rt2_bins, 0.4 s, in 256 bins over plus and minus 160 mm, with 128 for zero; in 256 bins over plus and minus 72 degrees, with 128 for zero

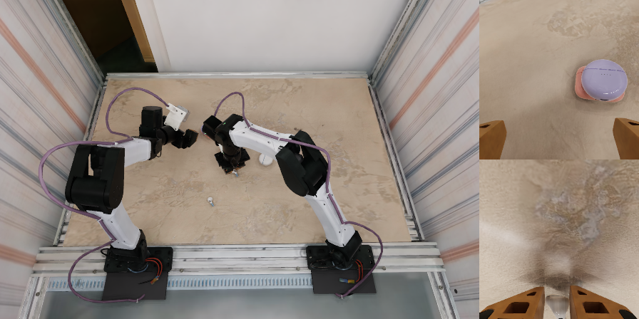R 301 21 20, 0 -1 -100, 41 -91 1, 15. L 436 192 75, 67 -41 -61, -53 -84 -2, 73. Camera -174 0 939, 49 0 -87, -1 -100 0

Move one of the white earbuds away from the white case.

0 128 128 128 128 128 128 224 128 128 128 128 128 128 52
